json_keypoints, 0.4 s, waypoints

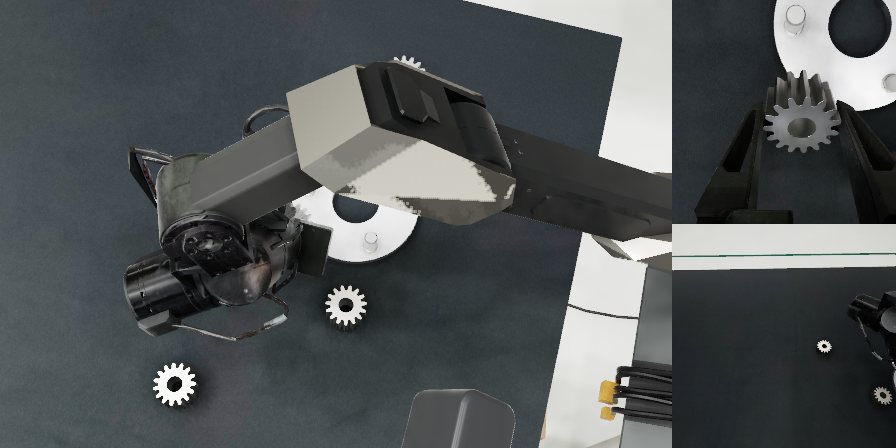R 381 76 62, -1 -53 -85, -100 0 1, 41. Camera 258 347 808, 10 -36 -93, -96 -27 0
{"arm": {"points": [381.6, 139.1, 163.6, 411.3, 75.7, 61.4, 350.1, 75.9, 61.8]}}

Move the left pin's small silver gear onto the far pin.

{"arm": {"points": [382.6, 122.4, 164.9, 392.3, 58.6, 63.3, 372.3, 58.7, 63.3]}}
